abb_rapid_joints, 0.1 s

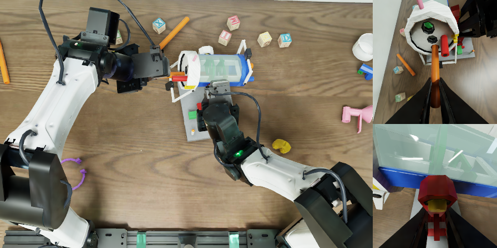R joints 37 93 34 26 25 15, 367 -59 100, 86 13 -49, 16 -99 2, 27. L joints -10 102 81 -45 31 72, 395 94 167, 26 -56 -78, -96 -10 -25, 15. Camera 40 33 856, 32 -3 -95, 0 -100 4
T_ROB_R: MoveAbsJ [37.2,93.4,34.5,26.5,24.8,14.6], vmax, fine, tool0;
T_ROB_R: g_MoveTo 26.5;
T_ROB_L: MoveAbsJ [-10.0,101.8,81.3,-45.0,31.2,72.3], vmax, fine, tool0;
T_ROB_L: g_MoveTo 15.2;

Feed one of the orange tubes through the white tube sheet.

T_ROB_R: g_MoveTo 0.0;
T_ROB_L: MoveAbsJ [-10.4,102.1,81.7,-45.0,31.0,72.2], vmax, fine, tool0;
T_ROB_L: g_MoveTo 0.0;
